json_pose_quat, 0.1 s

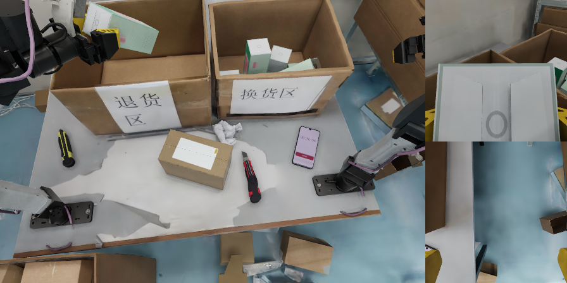R 276 -653 299, 47 -1 -88, -1 -100 1, 94. L 305 179 466, 74 -63 -24, -65 -76 -1, 69. Camera -205 -24 865, 44 -3 -90, -11 -99 -2
{"right": {"position": [0.276, -0.653, 0.299], "rotation": [0.006, 0.971, -0.005, 0.240], "gripper": 0.094}, "left": {"position": [0.305, 0.179, 0.466], "rotation": [0.210, 0.736, -0.279, 0.580], "gripper": 0.069}}

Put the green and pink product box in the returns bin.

{"left": {"position": [0.340, 0.187, 0.495], "rotation": [0.214, 0.709, -0.262, 0.619], "gripper": 0.050}}
